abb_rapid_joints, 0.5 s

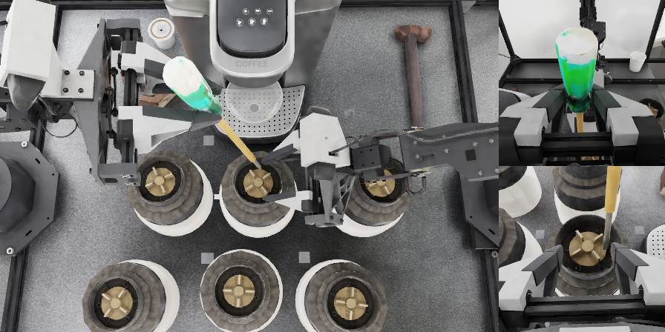R joints 0 -8 43 -10 -1 10, -3 -19 164, -1 82 -57, 100 1 -1, 50. L joints 2 -29 30 2 10 -2, 12 45 406, 4 -98 -17, -100 -4 -1, 23. Camera -163 -2 805, 27 2 -96, 0 -100 -2
T_ROB_R: MoveAbsJ [0.4,-8.0,43.1,-10.3,-0.6,10.3], vmax, fine, tool0;
T_ROB_R: g_MoveTo 49.8;
T_ROB_L: MoveAbsJ [2.0,-29.0,29.7,2.3,9.6,-2.5], vmax, fine, tool0;
T_ROB_L: g_MoveTo 23.3;

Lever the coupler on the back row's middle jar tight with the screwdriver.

T_ROB_R: MoveAbsJ [0.5,-7.9,42.9,-10.7,0.7,10.8], vmax, fine, tool0;
T_ROB_R: g_MoveTo 50.1;
T_ROB_L: MoveAbsJ [0.9,-27.5,29.7,2.7,8.5,-3.0], vmax, fine, tool0;
T_ROB_L: g_MoveTo 0.0;
